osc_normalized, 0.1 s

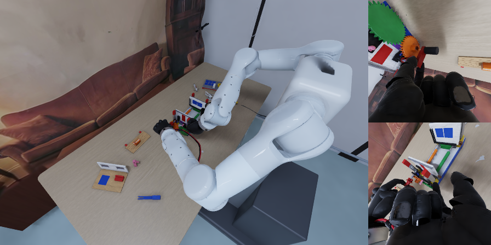R 382 58 141, 19 -78 -60, -58 -58 57, 44, tips 0 -123 193, 2 -174 196, -6 -136 119, 4 -135 105, 26 -135 103. L 525 133 88, 1 -85 -53, 100 4 -4, 12, tips 22 140 187, 22 164 183, -2 143 106, 14 142 90, 40 133 86. Camera 75 610 843, 39 -54 -75, -81 -59 0

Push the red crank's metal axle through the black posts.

[0.000, 0.000, 0.000, 0.000, 0.000, 0.000, 0.00, 0.000, 0.000, 0.000, 0.000, 0.000, 0.000, 0.000, 0.000, 0.000, 0.000, 0.000, 0.000, 0.000, 0.000, 0.000, -0.001, -0.022, -0.003, 0.000, 0.000, 0.000, 1.00, 0.000, 0.000, 0.000, 0.000, 0.000, 0.000, 0.000, 0.000, 0.000, 0.000, 0.000, 0.000, 0.000, 0.000, 0.000]
